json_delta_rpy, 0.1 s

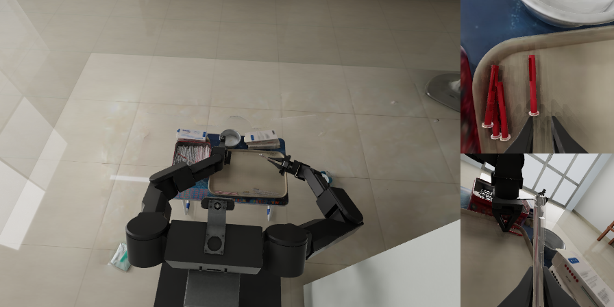R 493 -205 120, 37 93 -5, 83 -31 47, 9. L 530 34 19, 32 -3 -95, -7 -100 1, 16. Camera -180 -43 1248, 52 2 -85, 7 -100 1

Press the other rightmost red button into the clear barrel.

{"right": {"grip": 0.05}, "left": {"position": {"x": 0.2, "y": 2.2, "z": -0.2}, "rotation": {"roll": 0.3, "pitch": -0.1, "yaw": 0.3}}}
